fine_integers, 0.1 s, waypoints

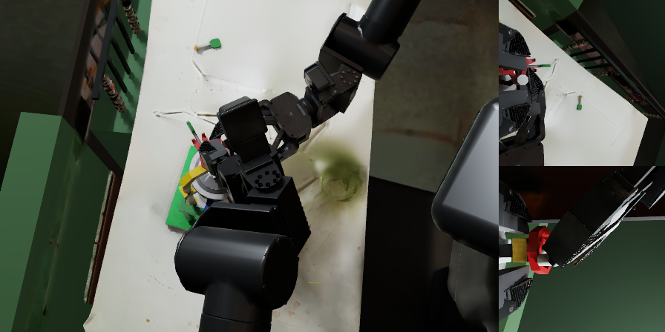R 419 -55 260, 70 72 0, 72 -70 0, 41. L 412 -71 317, 46 -54 -71, -77 -64 -1, 25. Camera 304 198 1105, 8 -29 -96, -97 -26 0
41891,-5466,26032,-17475,-7365,-17490,4113,41230,-7069,31703,23921,-11213,9913,2479

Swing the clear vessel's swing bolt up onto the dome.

41414,-5972,26012,-17489,-7357,-17447,5044,40861,-6645,32264,23933,-11195,9982,2674
